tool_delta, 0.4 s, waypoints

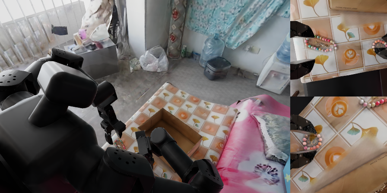R -4 936 371, 0 100 0, 98 0 18, 13. L -173 873 523, 11 99 -12, -69 -2 -72, 20. Camera 963, 0 70 71, 100 0 0

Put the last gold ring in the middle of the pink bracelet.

R497500501500500500487 L479502470501512500500
